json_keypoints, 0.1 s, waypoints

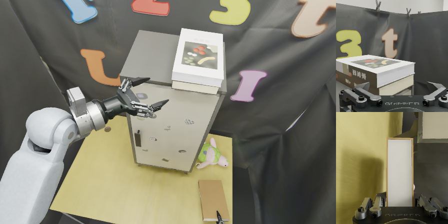R 375 -318 89, 94 30 -19, 18 7 98, 42. L 472 100 1023, 70 -72 -5, -72 -70 0, 101. Camera 67 33 1452, 60 5 -80, 17 -98 7
{"right": {"points": [263.0, -353.9, 112.1, 369.8, -320.2, 58.9, 380.7, -315.6, 119.8]}, "left": {"points": [388.7, 186.0, 1029.1, 429.0, 57.9, 1023.0, 515.7, 142.4, 1022.4]}}

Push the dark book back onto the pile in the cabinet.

{"right": {"points": [267.7, -352.5, 97.3, 378.3, -314.5, 68.6, 381.2, -313.5, 88.3]}, "left": {"points": [388.2, 185.6, 1028.4, 428.6, 57.4, 1023.0, 515.5, 142.6, 1023.6]}}
